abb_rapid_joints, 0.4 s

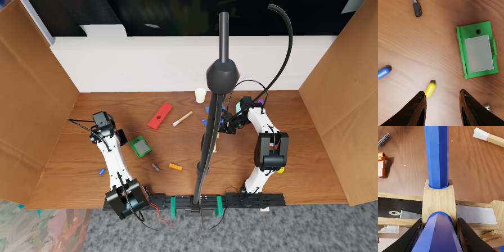R joints 0 101 78 -64 -49 -72, 334 -131 171, 6 76 -65, 96 -21 -16, 26. L joints 26 69 68 -66 1 -1, 240 371 214, 36 18 -91, 46 -89 0, 27. Camera -184 42 995, 55 -2 -84, -2 -100 1
T_ROB_R: MoveAbsJ [0.2,100.5,78.5,-63.7,-48.9,-71.7], vmax, fine, tool0;
T_ROB_R: g_MoveTo 26.4;
T_ROB_L: MoveAbsJ [26.2,68.7,67.7,-65.6,0.9,-0.6], vmax, fine, tool0;
T_ROB_L: g_MoveTo 26.6;

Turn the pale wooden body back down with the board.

T_ROB_R: MoveAbsJ [3.0,95.1,93.5,-76.4,-44.0,-41.9], vmax, fine, tool0;
T_ROB_R: g_MoveTo 12.0;
T_ROB_L: g_MoveTo 27.3;
